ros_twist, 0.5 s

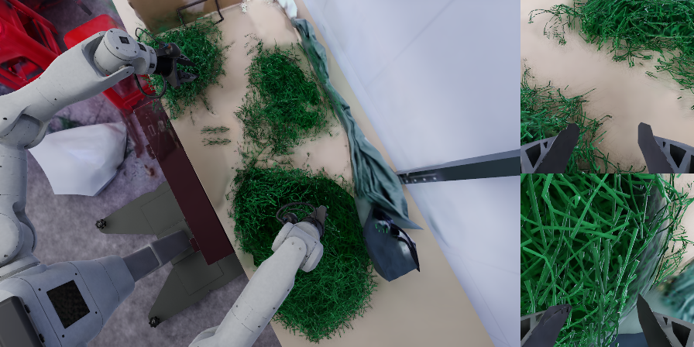R 676 -170 170, 39 -7 -92, 81 50 31, 49. L 584 459 185, 61 -11 -79, -16 -99 0, 44. Camera 565 -10 1029, 4 7 -100, 86 -51 0

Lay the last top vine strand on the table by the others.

right_twist: {linear: {x: 0.000, y: 0.000, z: -0.003}, angular: {x: 0.00, y: 0.00, z: 0.00}}
right_gripper: {position: 0.007}
left_twist: {linear: {x: 0.000, y: 0.000, z: 0.000}, angular: {x: 0.00, y: 0.00, z: 0.00}}
left_gripper: {position: 0.044}
